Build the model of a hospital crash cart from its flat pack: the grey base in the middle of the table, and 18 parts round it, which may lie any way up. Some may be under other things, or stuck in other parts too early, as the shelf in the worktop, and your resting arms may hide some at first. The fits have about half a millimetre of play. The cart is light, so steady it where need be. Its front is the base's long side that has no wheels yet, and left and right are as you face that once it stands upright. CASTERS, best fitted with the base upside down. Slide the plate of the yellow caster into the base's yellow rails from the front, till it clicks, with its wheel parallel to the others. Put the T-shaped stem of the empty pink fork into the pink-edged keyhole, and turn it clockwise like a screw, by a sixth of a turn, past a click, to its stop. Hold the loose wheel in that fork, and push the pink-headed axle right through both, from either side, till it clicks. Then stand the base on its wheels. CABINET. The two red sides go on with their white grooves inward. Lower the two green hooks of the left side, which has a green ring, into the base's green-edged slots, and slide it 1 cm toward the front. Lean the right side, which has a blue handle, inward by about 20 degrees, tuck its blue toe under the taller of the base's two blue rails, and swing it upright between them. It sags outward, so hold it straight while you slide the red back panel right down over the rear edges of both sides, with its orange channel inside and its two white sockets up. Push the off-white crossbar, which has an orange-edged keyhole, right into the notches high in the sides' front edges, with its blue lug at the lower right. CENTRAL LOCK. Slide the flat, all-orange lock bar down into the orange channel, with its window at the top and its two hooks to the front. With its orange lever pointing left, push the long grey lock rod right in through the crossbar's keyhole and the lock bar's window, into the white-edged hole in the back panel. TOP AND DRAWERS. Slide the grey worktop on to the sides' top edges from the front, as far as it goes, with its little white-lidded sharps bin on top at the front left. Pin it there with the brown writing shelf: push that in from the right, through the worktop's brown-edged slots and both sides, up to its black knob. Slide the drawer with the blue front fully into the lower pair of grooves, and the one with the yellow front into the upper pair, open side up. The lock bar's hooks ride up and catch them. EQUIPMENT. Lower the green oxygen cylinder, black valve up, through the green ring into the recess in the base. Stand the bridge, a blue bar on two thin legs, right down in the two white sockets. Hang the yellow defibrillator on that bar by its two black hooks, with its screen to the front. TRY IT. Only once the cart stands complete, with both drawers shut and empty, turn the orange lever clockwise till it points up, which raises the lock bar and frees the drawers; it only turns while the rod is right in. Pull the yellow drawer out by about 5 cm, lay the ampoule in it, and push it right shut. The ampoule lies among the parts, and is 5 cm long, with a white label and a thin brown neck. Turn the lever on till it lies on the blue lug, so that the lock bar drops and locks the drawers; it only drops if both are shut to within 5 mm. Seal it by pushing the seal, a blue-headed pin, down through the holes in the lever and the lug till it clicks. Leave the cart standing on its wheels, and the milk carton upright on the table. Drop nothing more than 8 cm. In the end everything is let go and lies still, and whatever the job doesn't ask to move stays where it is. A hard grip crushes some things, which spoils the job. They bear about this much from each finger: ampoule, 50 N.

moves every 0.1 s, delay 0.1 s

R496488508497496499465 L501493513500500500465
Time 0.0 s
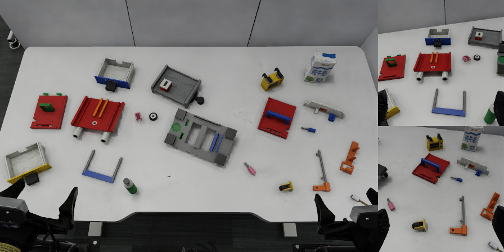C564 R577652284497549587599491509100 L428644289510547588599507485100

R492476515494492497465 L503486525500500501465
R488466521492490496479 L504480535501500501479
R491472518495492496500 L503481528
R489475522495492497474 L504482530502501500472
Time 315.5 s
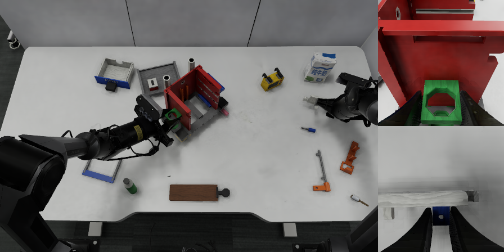C564 R607698357513593535593500464016 L488686349566549557565500424032

R463483507500487500490
R463485506500487500490
R461484505501486500490
R458484505501485500490
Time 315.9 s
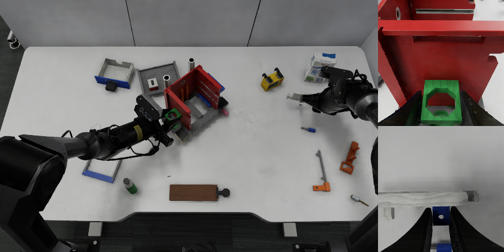C564 R594694360508593536598500479016 L488686349566549557565500424032

R456483503501485500490
R455483502501485500490
R456482501500485500490
R456482499500484500490
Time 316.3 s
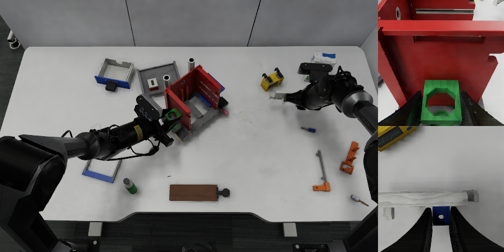C564 R580691361502593536600500496016 L488686349566549557565500424032

R456482497501484500490
R456483495501484500490
R457483493501484500490
R457482492501484500490
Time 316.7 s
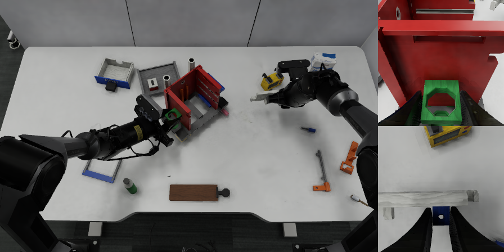C564 R566687360496593536599499514016 L488686349566549557565500424032

R457482491501485500490
R457482489501485501490
R458482487501484501490
R459482486501484501490
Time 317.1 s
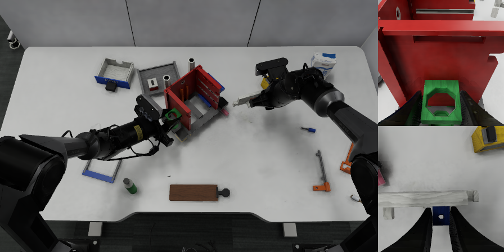C564 R554683358490593535596499529016 L488686349566549557565500424032

R459482484501484501490
R460482482501484501490
R461482482501484501490
R462483482501485501490
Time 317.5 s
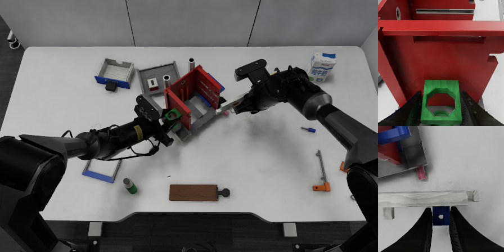C564 R539679353483593532588500547016 L488686349566549557565500424032

R466485484501487501490
R471487486501489501490
R477488489501491501490
R485490493501494501490
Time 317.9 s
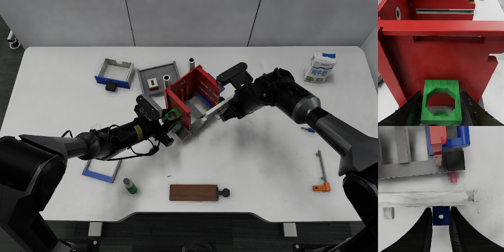C564 R528676348478593530580500559016 L488686349566549557565500424032

R488494499501496501490
R490497503
R490500504
R491503504
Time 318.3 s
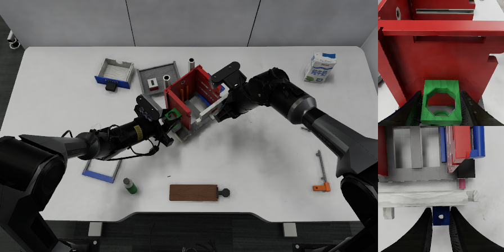C564 R524674348477593530578500563016 L488686349566549557565500424032

R492504504499499500490
R492503504
R492502504500499500490
R494502502
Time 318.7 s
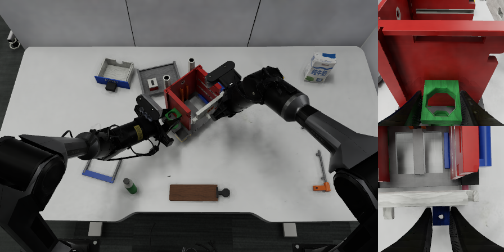C564 R522676349476593529577500564016 L488686349566549557565500424032

R496501501
hold
hold
hold
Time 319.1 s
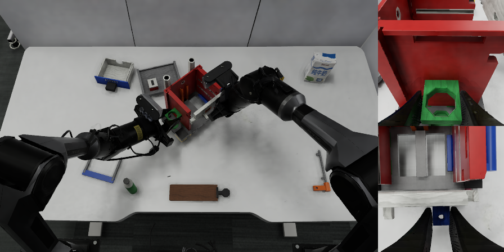C564 R520677350476593529577500564016 L488686349566549557565500424032

hold
R499499501
R499499502
R499500502499499500490
R500500502
R500500502
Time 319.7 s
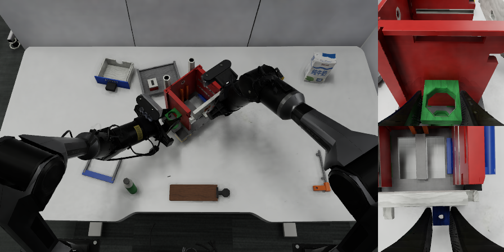C564 R520676351476593529577500564016 L488686349566549557565500424032

R499500502
R499500502
R499500502
R499500502
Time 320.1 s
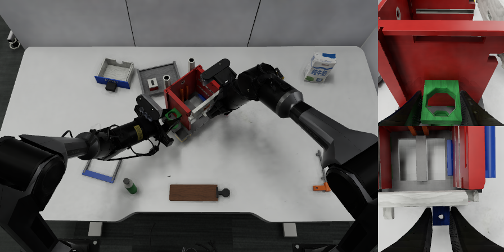C564 R519676351476593529576500564016 L488686349566549557565500424032

R498500502
R499498501
R499497501
R501499501
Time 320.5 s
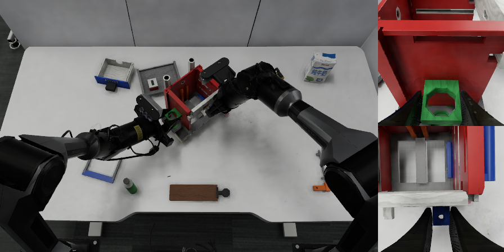C564 R519676352476593528576500564016 L488686349566549557565500424032

R502500503
R500501502
R497501500
R497499500
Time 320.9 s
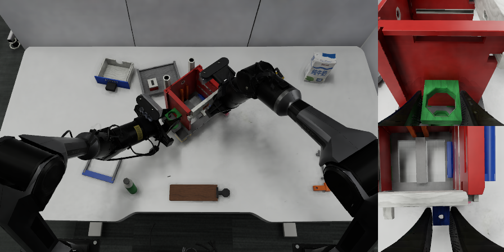C564 R519676352476593528576500565016 L488686349566549557565500424032

R499497501
R499497502
R499499502
R499500503
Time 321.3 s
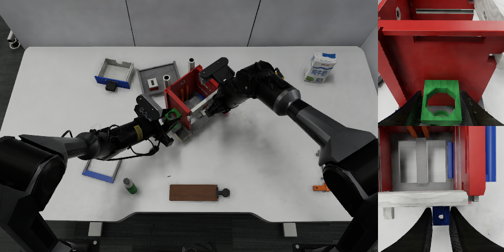C564 R519676352476593528576500565016 L488686349566549557565500424032

R500500503
R500500503
R500500502
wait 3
R499498502501501502490
R498497502501501503490
R497497502501501503490
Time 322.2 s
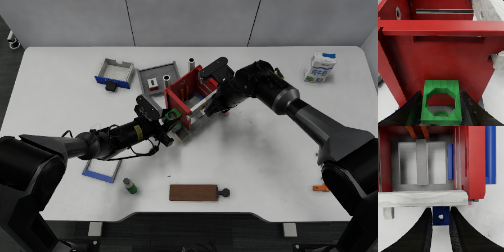C564 R518676353476593528576500565016 L488686349566549557565500424032

R496496503
R495496504502501502490
R494495506502501503490
R493495507502501503490
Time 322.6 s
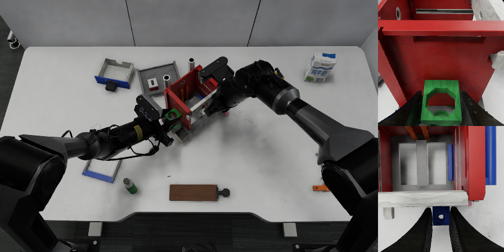C564 R518676353476593528576501565016 L488686349566549557565500424032

R493495507502501503490
R493494507502502503490
R493494507503502503490
R495495506502501502490
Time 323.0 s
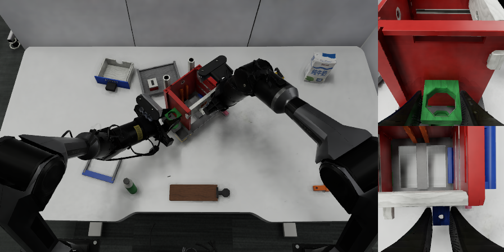C564 R517676354475593528576501565016 L488686349566549557566500424032

R497497504
R498498503501501501490
R499499501500500500490
hold
R499499502
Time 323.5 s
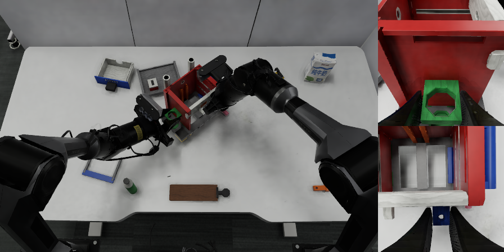C564 R517676354476593528576501565016 L488686349566549557566499425032

R499499502
R499499502
R499499502
R499499502
R499499502
R499499501
R499499501
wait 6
R499500501501500501514
R499499501501500501511
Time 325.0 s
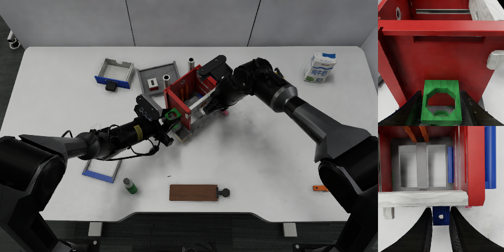C564 R517676354476593527576501565016 L488686349566549557566499424032

R499499501501500501509
R502501498
R502502498
R501501497
R504493495
R507484493
R519483494498504499500
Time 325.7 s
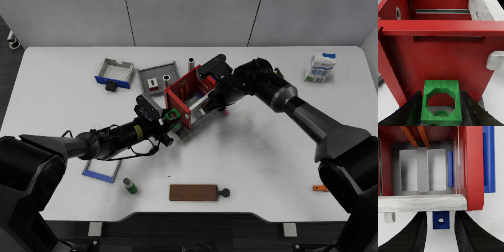C564 R517675354474592529576501565026 L488686349566549557565500424032

R532485496496507498500
R544495499495510497500
R550503500494512496500
R546508499494511496500
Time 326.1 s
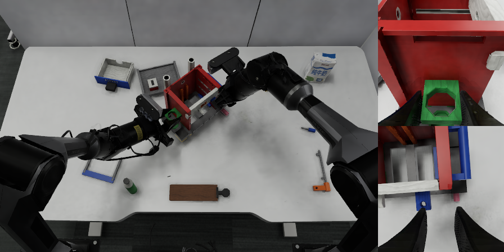C564 R523670355476592530580501561026 L488686349566549557565500424032

R546509497493512496506
R548509496493512496506
R550510495493513497500
R537507494495509497500
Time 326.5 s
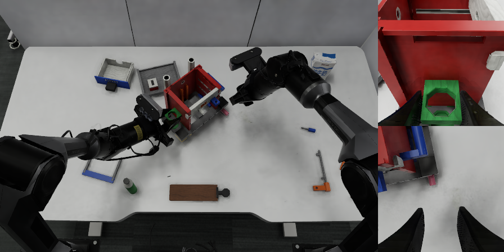C564 R538673356482594528588503548031 L488686349566549557565500424032

R537507492495509497500
R540507491494510497500
R547509491494513497500
R537507492495510498500
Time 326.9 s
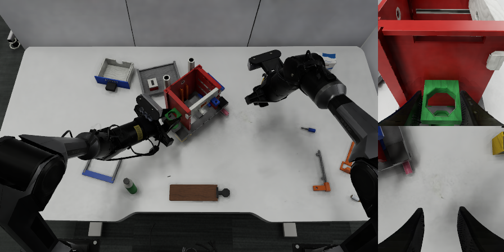C564 R549675355486595527593503537031 L488686349566549557565500424032

R536507489494510498500
R539507487494510498500
R546508484494512497500
R535507486494509498500
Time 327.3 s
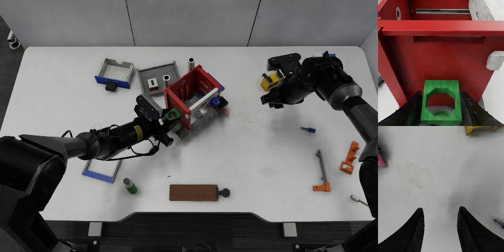C564 R561677353490596525597504526031 L488686349566549557565500424032

R534507484494510498500
R537507482494511498500
R543508478493514498500
R533506482494510498500
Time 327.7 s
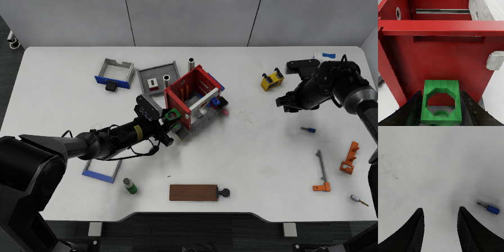C564 R572679350493597522599504514031 L488686349566549557565500424032

R532506480494510498500
R535507476493511499500
R541509472492514499500
R531507477493510499500
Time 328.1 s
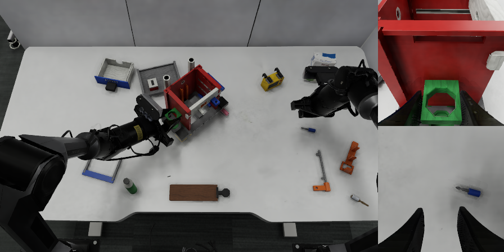C564 R580681346495598520600504503031 L488686349566549557565500424032

R529507475493510499500
R531507471493511499500
R536508466492514499500
R537508463492515500500
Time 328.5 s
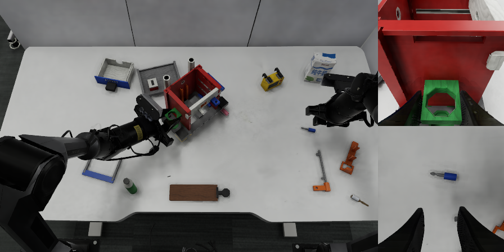C564 R591683339498599515599504488031 L488686349566549557565500424032

R536508461492516500500
R533508461492515500500
R530508460492515501500
R527508459492515501500
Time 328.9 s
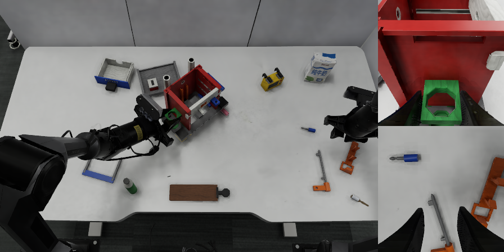C564 R602685330500599510595504470031 L488686349566549557565500424032

R523508461492514501500
R516506470493510501500
R510510476494506500500
R507513480495504500500
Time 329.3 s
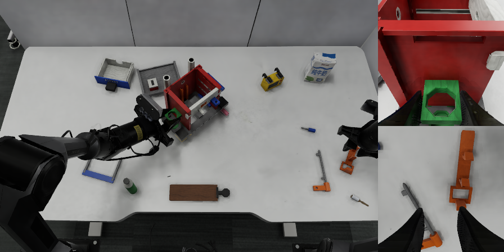C564 R609687321500600506590503457031 L488686349566549557565500424032

R506515482495504500500
R506514485496503500500
R505513487496503500500
R505513487496502500500
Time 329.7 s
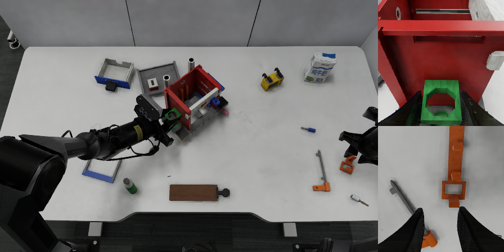C564 R610691318500600505588502453031 L488686349566549557565500424032

R504512487496502501500
R504512487496502501500
R503512487496502501500
R502510489496501501500
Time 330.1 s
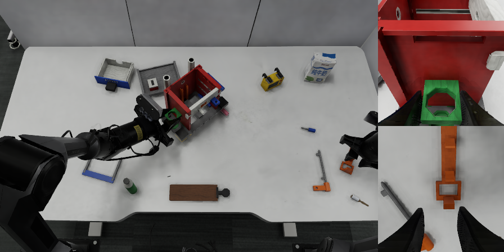C564 R612693316500600504587502451031 L488686349566549557565500424032

R501507490496501501500
R500505492496500501500
R500505492496500501500
R500505492496500501500
R500504492496500501500
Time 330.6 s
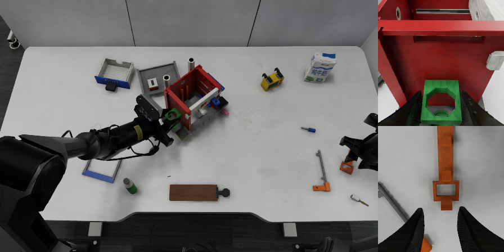C564 R612695316500600504586502450031 L488686349566549557565500424032

R500503493497500500500
R499502494
R499501495
R499501497
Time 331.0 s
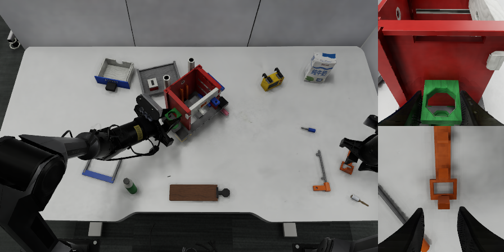C564 R612695314500600502587501450031 L488686349566549557565500424032

R499500499
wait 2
R500507499
R500514498499500501500
R500517497
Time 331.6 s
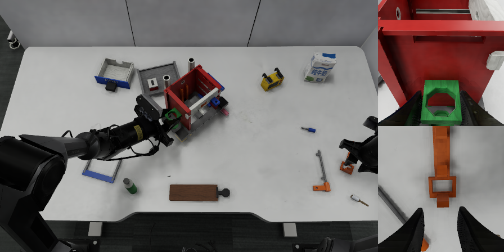C564 R612696313499600500586501450031 L488686349566549557565500424032

R501513500
R502511502
R502510504
R502510504
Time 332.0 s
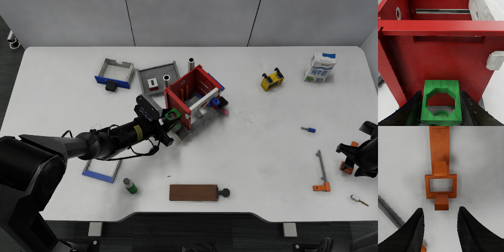C564 R612701312498600498586501449031 L488686349566549557565500424032

R502510504
R501510503
R501510503
R501508503
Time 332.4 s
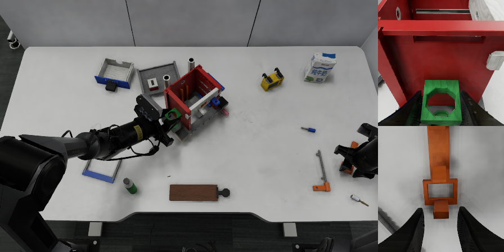C564 R612704312499600498586500449031 L488686349566549557565500424032

R501505504
R501502504
R501501504
R501501503
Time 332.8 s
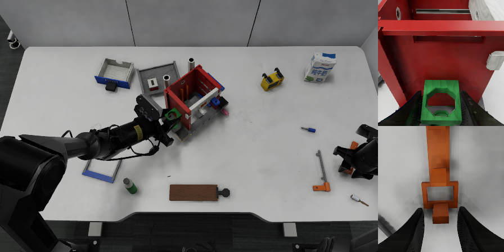C564 R612705312499600499586500449031 L488686349566549557565500424032

R501501503
R501501503
R500501502501500500469
R500500501500500500469
R500500500500500500483
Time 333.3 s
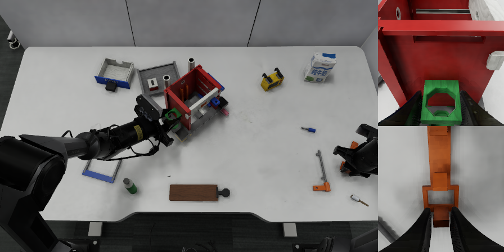C564 R612705313499600500587501450016 L488686349566549557565500424032

R500500500500500500488
R500500500500500500488
R500500500500500500488
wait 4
R500494500
R500488500
R500481500
R501474502
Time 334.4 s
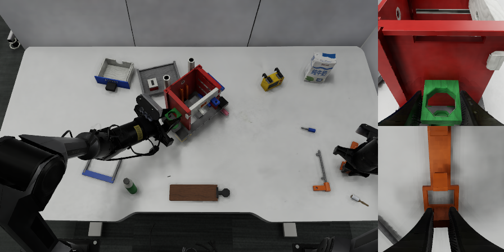C564 R612705313499600500587501450014 L488686349566549557565500424032

R501473506501505499490
R501475509501509499490
R501481512500514499490
R500486515500516500490
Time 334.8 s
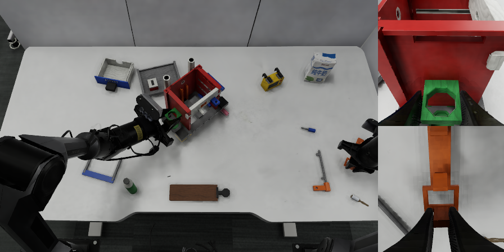C564 R612698314499600500583501445014 L488686349566549557565500424032

R499490518501519500490
R498494519500520500490
R497497520500522500490
R497497521500523500490
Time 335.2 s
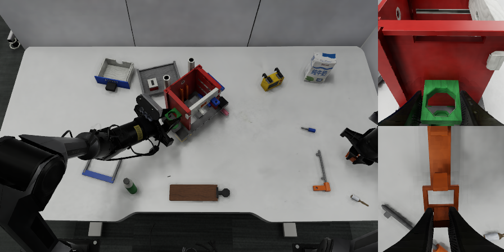C564 R613696319499600501570501429014 L488686349566549557565500424032

R497498521500523500490
R496497521499523500490
R496501519499521500490
R496503518499519500490
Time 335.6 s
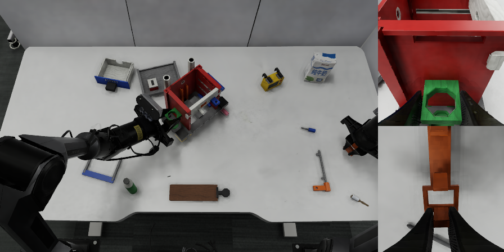C564 R612697326499600501549501413014 L488686349566549557565500424032

R497503511500513500490
R498505507500507500490
R499506505
R499507504
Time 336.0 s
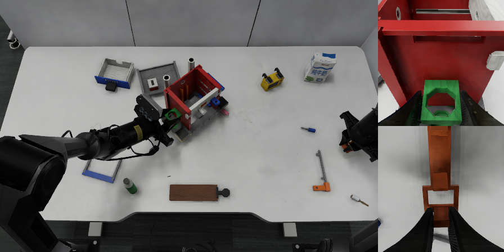C564 R611699329498600499536500407014 L488686349566549557565500424032

R499507505
R499507504
R498508503
R498509502500501499490
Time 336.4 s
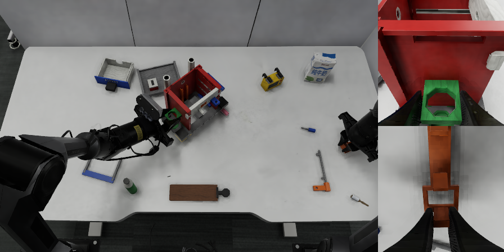C564 R612701330499600500536500407014 L488686349566549557565500424032

R498506502
R498502501
R498500501
R498500501
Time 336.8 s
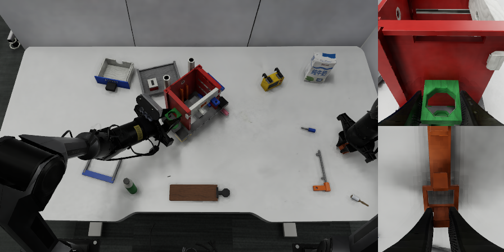C564 R611704330499600500535500406014 L488686349566549557565500424032

hold
hold
hold
hold
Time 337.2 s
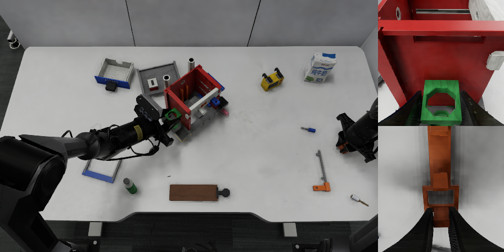C564 R611704330499600500535500406014 L488686349566549557565500424032

hold
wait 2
R500501500
R500502500
R500504500
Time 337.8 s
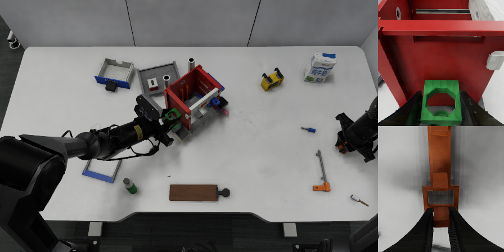C564 R611704330500600500535500406014 L488686349566549557565500424032

R500505500
R500506500
R500506500
R500504500
